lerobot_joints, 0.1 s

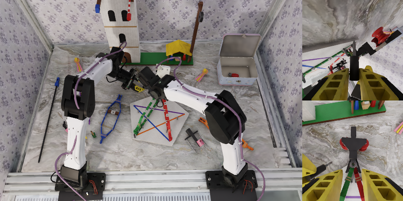R joints 45 115 88 -39 31 50, 392 -35 102, 61 -12 -78, -20 -98 -1, 30. L joints -17 134 106 -57 56 -59, 410 46 81, -17 -81 -56, 71 -50 50, 14. Camera -152 2 953, 49 1 -87, -1 -100 -2
{"right_j1.pos": 44.7, "right_j2.pos": 114.7, "right_j3.pos": 88.1, "right_j4.pos": -38.9, "right_j5.pos": 31.0, "right_j6.pos": 50.1, "right_grip.pos": 32, "left_j1.pos": -17.1, "left_j2.pos": 134.0, "left_j3.pos": 106.2, "left_j4.pos": -56.5, "left_j5.pos": 56.0, "left_j6.pos": -59.3, "left_grip.pos": 16}

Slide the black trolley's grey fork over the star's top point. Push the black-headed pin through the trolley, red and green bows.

{"right_j1.pos": 43.2, "right_j2.pos": 112.7, "right_j3.pos": 87.4, "right_j4.pos": -39.9, "right_j5.pos": 29.5, "right_j6.pos": 47.6, "right_grip.pos": 32, "left_j1.pos": -17.3, "left_j2.pos": 133.4, "left_j3.pos": 106.2, "left_j4.pos": -56.9, "left_j5.pos": 53.5, "left_j6.pos": -59.3, "left_grip.pos": 0}
